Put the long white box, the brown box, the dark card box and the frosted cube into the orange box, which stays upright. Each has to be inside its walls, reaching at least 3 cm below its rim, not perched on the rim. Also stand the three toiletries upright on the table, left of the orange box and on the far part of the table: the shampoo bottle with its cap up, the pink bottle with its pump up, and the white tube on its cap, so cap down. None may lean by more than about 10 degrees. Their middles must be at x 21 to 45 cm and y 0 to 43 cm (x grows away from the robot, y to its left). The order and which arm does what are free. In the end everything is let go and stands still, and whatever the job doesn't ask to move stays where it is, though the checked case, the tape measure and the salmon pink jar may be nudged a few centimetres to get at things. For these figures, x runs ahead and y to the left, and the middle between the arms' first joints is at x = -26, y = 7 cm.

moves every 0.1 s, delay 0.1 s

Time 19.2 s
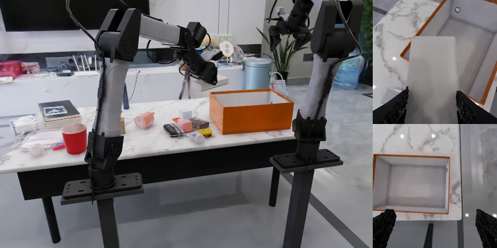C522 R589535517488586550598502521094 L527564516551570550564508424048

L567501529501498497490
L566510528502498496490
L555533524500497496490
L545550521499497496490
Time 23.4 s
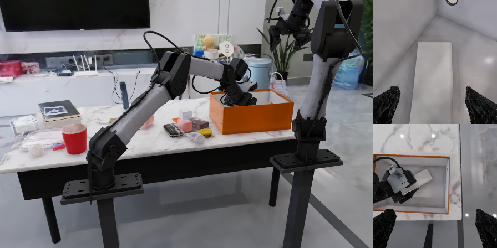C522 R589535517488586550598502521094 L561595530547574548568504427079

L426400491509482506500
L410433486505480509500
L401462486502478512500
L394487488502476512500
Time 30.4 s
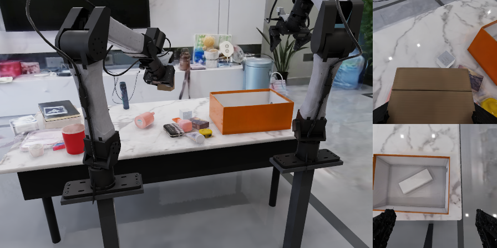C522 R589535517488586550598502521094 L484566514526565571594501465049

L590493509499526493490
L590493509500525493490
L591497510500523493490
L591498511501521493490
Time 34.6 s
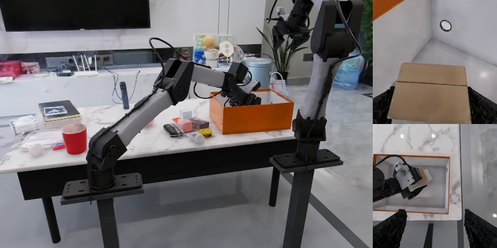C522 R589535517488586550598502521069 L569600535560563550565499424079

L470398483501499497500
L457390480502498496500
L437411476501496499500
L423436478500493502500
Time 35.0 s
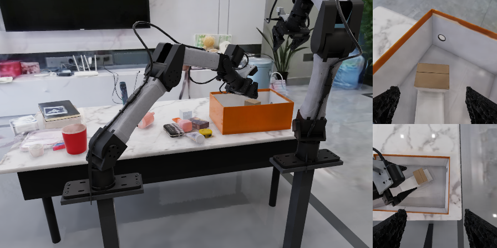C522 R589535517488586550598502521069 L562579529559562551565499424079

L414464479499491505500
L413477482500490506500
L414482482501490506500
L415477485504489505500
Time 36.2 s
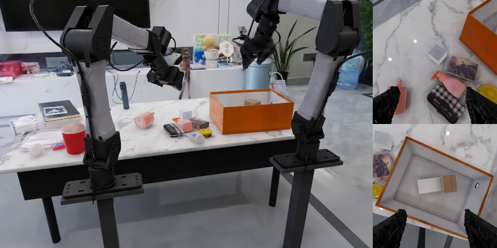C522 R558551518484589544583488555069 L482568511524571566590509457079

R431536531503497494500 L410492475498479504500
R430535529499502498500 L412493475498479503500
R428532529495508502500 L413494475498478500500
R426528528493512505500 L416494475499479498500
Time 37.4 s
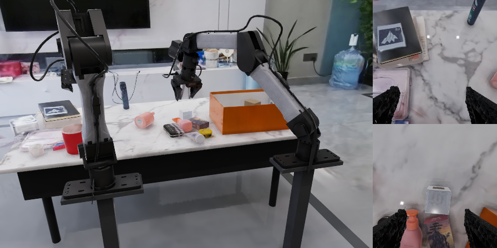C522 R497588538485596524589502546069 L405566497481571568597502525079

R504508493495503498500 L504487500502503498500
R504507494495502497500 L505487500501503499500
R504507494496501497500 L504487500501503499500
R504508494496501497500 L504487500
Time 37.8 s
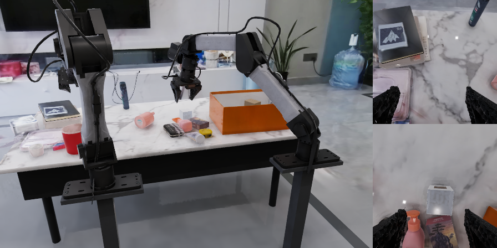C522 R497589538485596523590504544069 L404565498483571568597500525079

R505509494496501497500 L503490500
R504509496497501497500 L502496498
R503507497498500498500 L501499497
R501503499 L500499498
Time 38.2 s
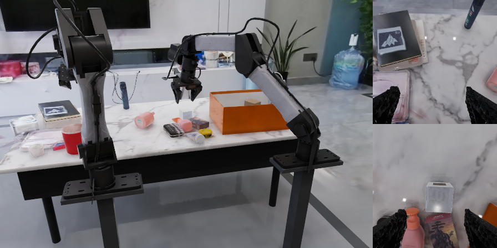C522 R498591537487597520590503543069 L405563498485571569597499522079

L499497499
L498497500
L498497500
L499498500
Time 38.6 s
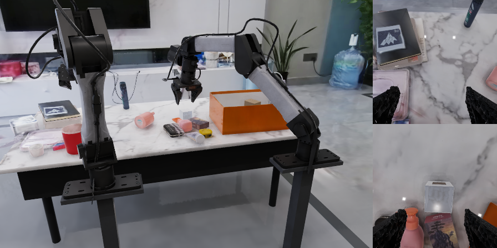C522 R498591536488597520590503543069 L405563498485571569597499522079

L500498500
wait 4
R501509503499501499500
R503518505498502498500
R503532505496503497500
R502543505495503496500
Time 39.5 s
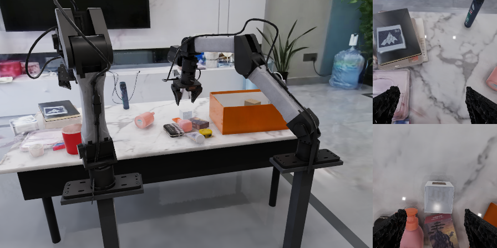C522 R498593536489598519590502543069 L405563497485571569597499523079

R500543506496503497500
R499537507499502499500
R497523508
R496512509502502502500
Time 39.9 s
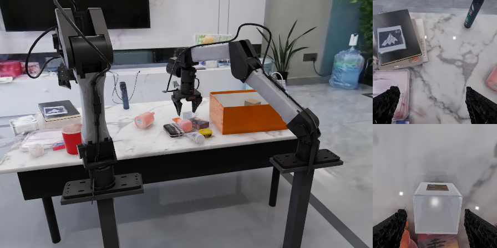C522 R499604536494599514591499542069 L405562497485571569597499523079

R494504510503502503500
R495503509503502503500
R496503509502502503500
R497504508502502502500
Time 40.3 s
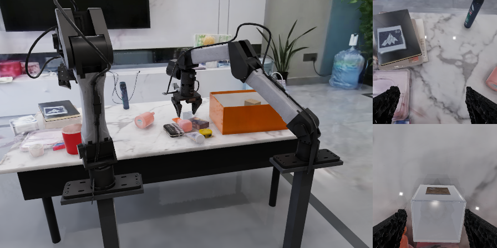C522 R499605536493599514591500542069 L405562497485571569597499523079

R498504506
R499504504
R499504502
hold
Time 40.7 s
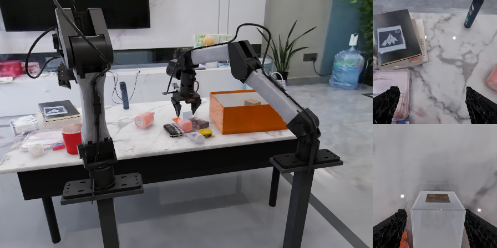C522 R498606538492598516591501541069 L405562497485571569597499523079

hold
hold
R500498501
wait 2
R500498501
hold
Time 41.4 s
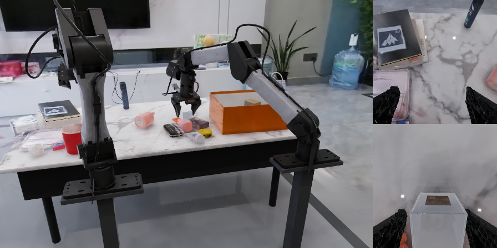C522 R498607538492598516591501540069 L405562497485571569597499523079

hold
hold
hold
hold
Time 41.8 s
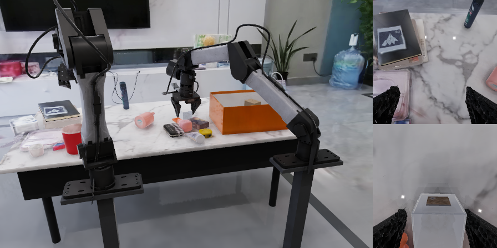C522 R498606538492598516591501540069 L405562497485571569597499523079

hold
R502500499500500500460
R501500499500500500460
R501500499500500500460
R501501499500500499460
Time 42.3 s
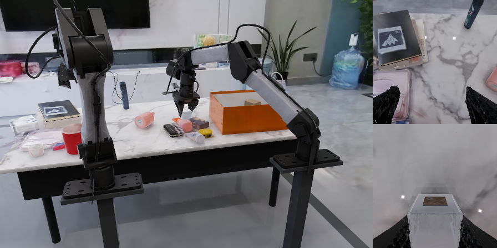C522 R498606538492598516591501540043 L405562498485571569597499523079

R502501499500500499460
R501501499500500500460
R501487500502500502490
R501474501504500503490
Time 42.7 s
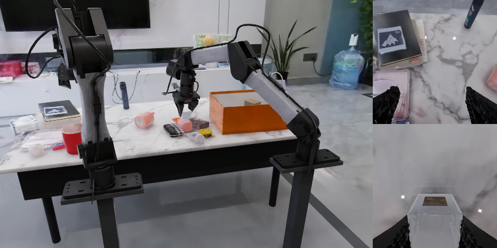C522 R498606538492598516591501540043 L405562498485571569597499523079

R503452502506500506490
R504430503509501509490
R512407501509502509490
R520393498508503508490
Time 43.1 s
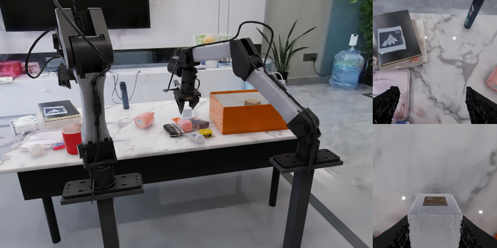C522 R499600539489598519592503540043 L405562498485571569597499523079

R537398489505504505490
R552409481502505503490
R571433468497506499490
R580451462494506496490
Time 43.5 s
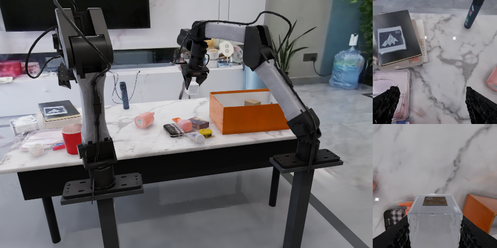C522 R508574538484596525593506535043 L405562498485571569597499523079

R584474458491505494490
R581487458490502494490
R578499459492501496490
R575503461495500498490
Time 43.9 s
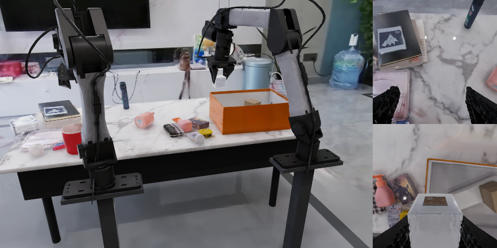C522 R536569528495598517597501526043 L405562498485571569597499523079

R570508466500501501490
R564512475504501504490
R555525487506502506490
R547536496507502506490
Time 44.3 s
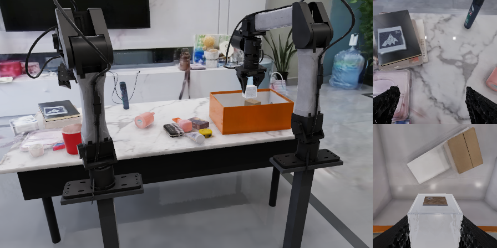C522 R564576515501600508598497518043 L405562498485571569597499523079

R529547508508499505490
R515552517509496505490
R502543525511494505490
R495537529511494505490
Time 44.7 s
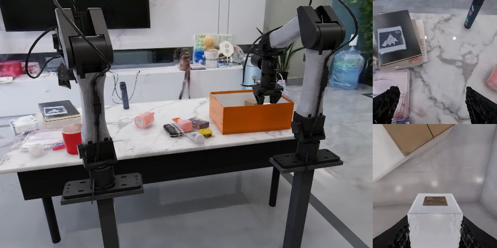C522 R578594512502600507599497514043 L405562498485571569597499523079

R493527529511495505490
R493520525510497505490
R494508519509497504490
R494501515507498504490
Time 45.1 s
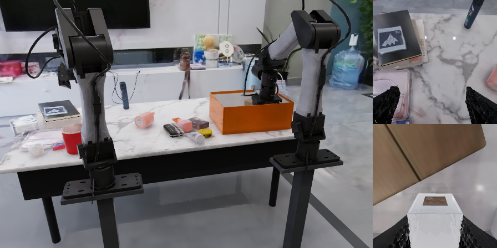C522 R578604517500599512599498516043 L405562498485571569597499523079

R493498510505497503490
R494498507503498503490
R495499504502498503490
R495499504501498503490
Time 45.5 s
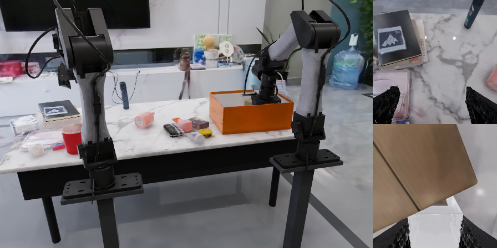C522 R578605519499599516599498516043 L405562498485571569597499523079

R496499503501498502490
R497499502
R498499502
hold
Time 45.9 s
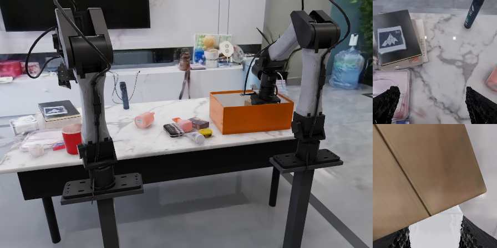C522 R577605520497599517598500517043 L405562497485571569597499523079

hold
hold
R500499501500500500526
R500499501500500500526
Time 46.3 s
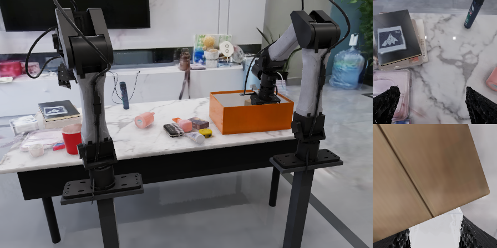C522 R577605520497599517598500518044 L405562497485571569597499523079

R500499501501500500523
hold
hold
hold
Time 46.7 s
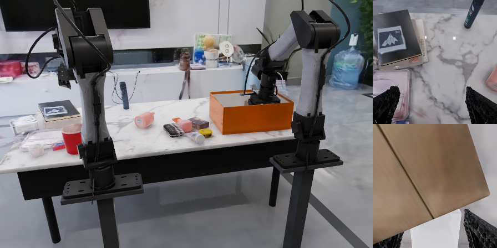C522 R577605520497599517598500518068 L405562497485571569597499523079

R501484500500497499500
R502470501500494499500
R501446502499487498500
R501429498498481496500
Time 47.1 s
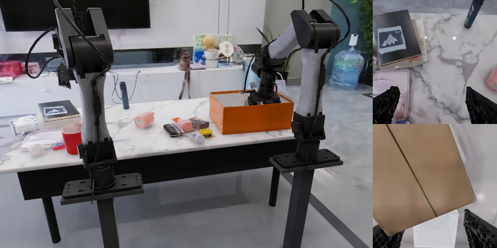C522 R576601522496598518598500521068 L405562497485571569597499523079

R491420490496471494500
R482421480494463492500
R471434471491456490500
R463448466490452488500
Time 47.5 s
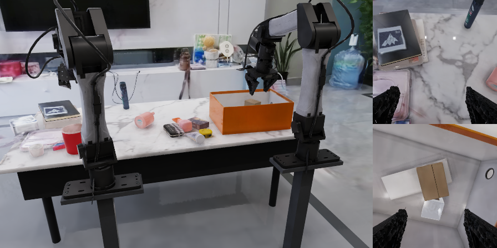C522 R571575528494597523589495546068 L405562497485571569597499523079

R460465466490451487500
R461477469492451486500
R460484473493451487500
R458487477495451487500
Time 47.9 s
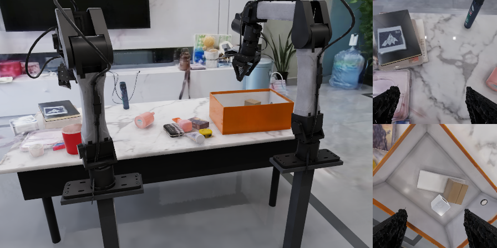C522 R553561524490598519554490583068 L405562497485571569597499523079

R455498481495451487500
R453509483495451487500
R454526486495451487500
R454538489496451488500
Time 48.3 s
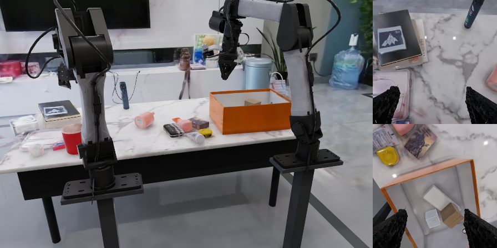C522 R534560521489599513506488599068 L405562497485571569597499523079

R456550492495453488500
R454556498495454490500
R458556504496460493500
R463553505498466496500
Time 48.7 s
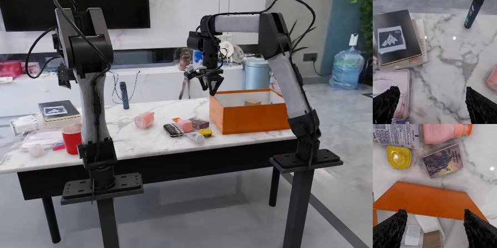C522 R518577518498600502459497591068 L405562497485571569597499523079

R472542504499474498500
R476533503500479500500
R484519501500486500500
R490509500500492500500
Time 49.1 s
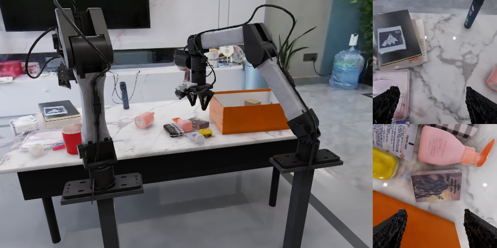C522 R510592520500600500438500578068 L405562497485571569597499523079

R495502498500496500500
R497500497
R498501496
R499501495
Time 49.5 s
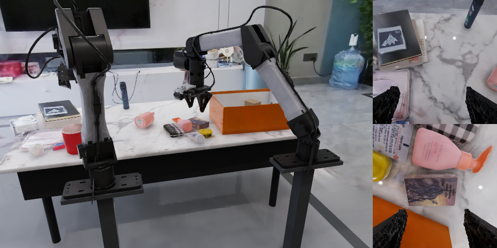C522 R508593520499600501434499575068 L405562497485571569597499523079

R499501495
R500501496
R501502497
R502502498
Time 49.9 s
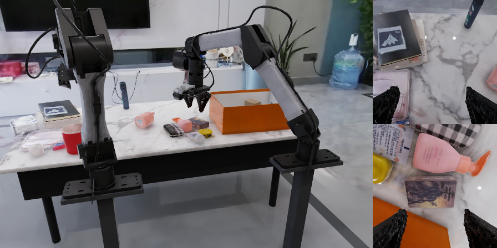C522 R507593520499600501433498575068 L405562497485571569597499523079

R503502498
R503501498
R503500498
R503500498
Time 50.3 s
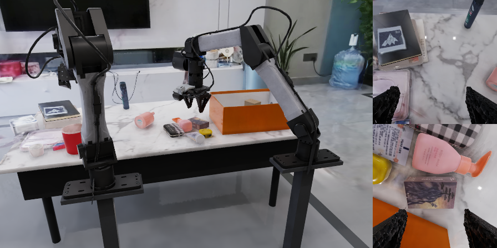C522 R507593520499600501433499575068 L405562497485571569597499523079

R503500498
R502500499
hold
hold
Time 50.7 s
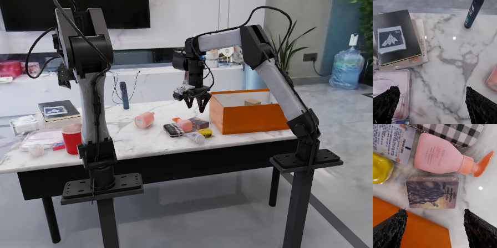C522 R508593519500600500433500575068 L405562497485571569597499523079

hold
hold
hold
R500510499500500500526
R499520498500499500526
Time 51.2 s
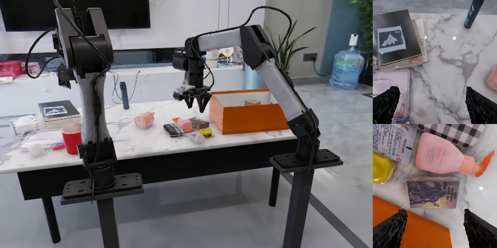C522 R508593519500600500433500575074 L405562497485571569597499523079

R499533497500499500514
R496541498
R493535501502499503500
R490527504503499504500
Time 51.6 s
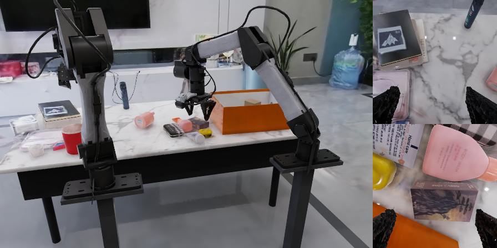C522 R510602517504600497433505574094 L405562497485571569597499523079

R490519505504500505500
R493518504503500504500
R496517501
R499516499
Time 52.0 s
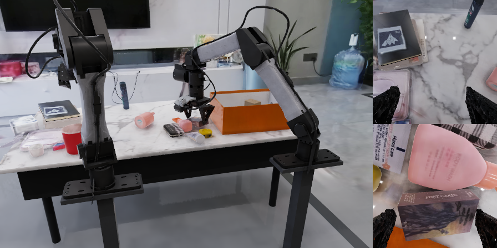C522 R508605519500600500433500574094 L405562497485571569597499523079

R500515498
R500513498
R497509500
R497507500
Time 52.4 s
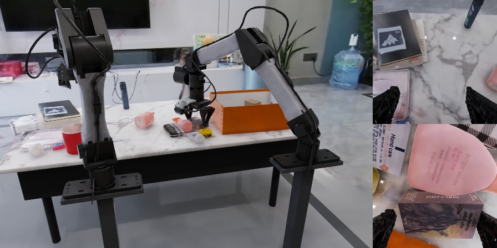C522 R509607518501600499433501574094 L405562497485571569597499523079

R497506500
R497503500
R497501500
R498500500
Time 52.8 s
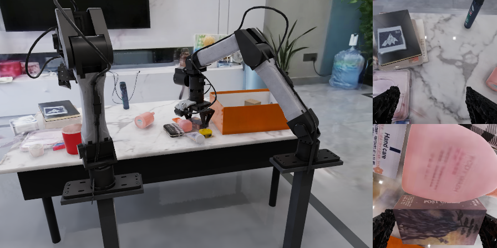C522 R508609518500600500433500574094 L405562497485571569597499523079

hold
hold
hold
R500499499500500500460
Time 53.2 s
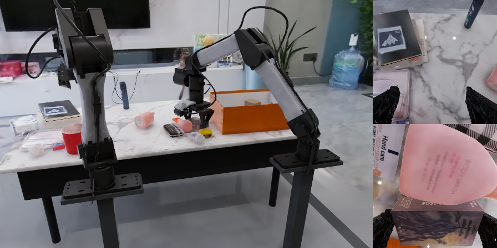C522 R508609518500600500433500574094 L405562497485571569597499523079

R500499499500500500460
R501500499500500500460
R501499499500500500460
R501500499500500500460
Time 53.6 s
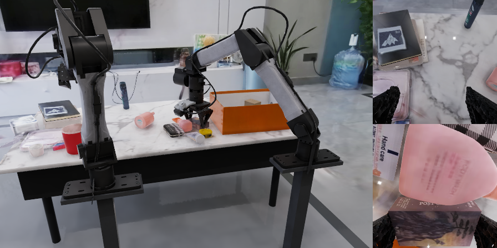C522 R508609518499600500433499574082 L405562497485571569597499523079

R500486500
R500472501
R498446504501500501490
R497424507503500503490
R496407510509501510490
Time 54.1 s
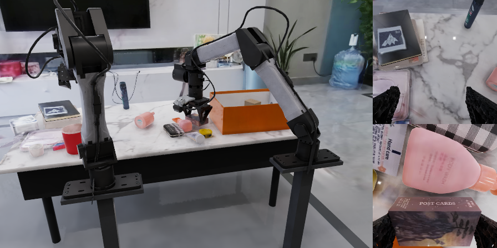C522 R506602520498600502433497574082 L405562497485571569597499523080

R499402508513501515490
R510401505511502513490
R513395507511503512490
R535422508507506508490
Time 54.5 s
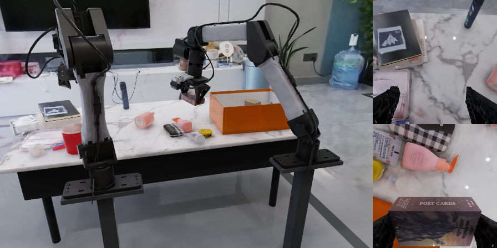C522 R502579522486598511434483573082 L405562497485571569597499523080

R563456504502509502490
R589497497492509493490
R593515497487507491490
R588523496484504493490
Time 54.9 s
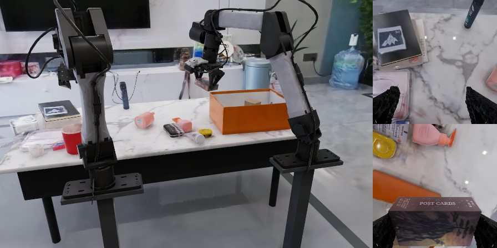C522 R521570525488599510442484580082 L405562497485571569597499523080

R585526492483503495490
R572530492488501500490
R559533494494499504490
R531532500501495507490
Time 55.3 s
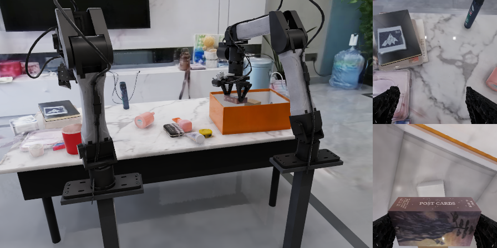C522 R549587523498599488449509585082 L405562497485571569597499523080

R509529509506493509490
R496519517511493509490
R493513520512494508490
R494503518510496506490
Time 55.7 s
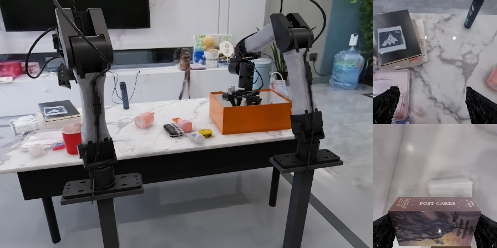C522 R556599521494599485446510583082 L405562497485571569597499523080

R495497516509497505490
R496496512507498504490
R498495508505498503490
R499494506503499502490
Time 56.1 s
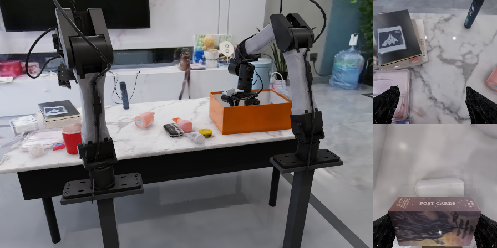C522 R554601524492599490443504582082 L405562497485571569597499523080

R499494505503499502490
R499494504503499502490
R500494503
R501494502
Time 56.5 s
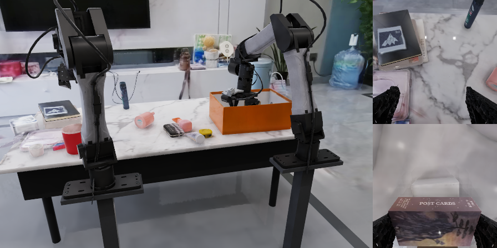C522 R554601525491599492442502582082 L405562497485571569597499523080

R501494501
R501495501
R501496500
R501498500
